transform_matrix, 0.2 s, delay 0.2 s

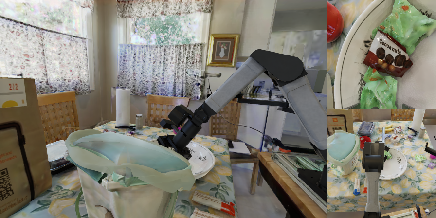R 462 -86 54, 54 -4 -84, -56 -76 -32, 73. Camera 423 456 405, 14 -97 -22, -99 -16 5
matrix: 0.631 -0.561 0.536 0.462 -0.644 -0.764 -0.042 -0.086 0.433 -0.319 -0.843 0.054; gripper: 0.073

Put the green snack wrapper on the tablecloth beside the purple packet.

matrix: 0.618 -0.551 0.561 0.478 -0.642 -0.766 -0.045 -0.088 0.454 -0.332 -0.827 0.042; gripper: 0.074
